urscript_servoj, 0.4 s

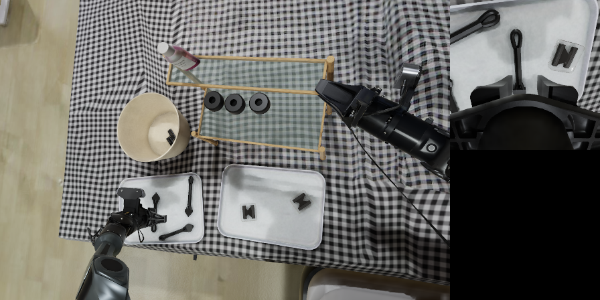R joints 41 161 -115 -27 -43 111, 483 223 367, 51 86 -1, 0 1 100, 9. L joints 68 167 -102 1 16 67, 188 738 51, 11 22 -97, -2 98 21, 36. Camera 296 211 931, 11 31 -95, 8 -95 -30
servoj([0.7195, 2.8048, -2.0009, -0.4642, -0.7575, 1.9418]) # right
rq_move(228) # right
servoj([1.1927, 2.9119, -1.7744, 0.0125, 0.2773, 1.1725]) # left
rq_move(149) # left

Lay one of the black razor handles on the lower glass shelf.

servoj([0.7230, 2.8053, -2.0005, -0.4630, -0.7555, 1.9411]) # right
rq_move(255) # right
servoj([1.1998, 3.0340, -1.9288, 0.0120, 0.3495, 1.1621]) # left
rq_move(165) # left
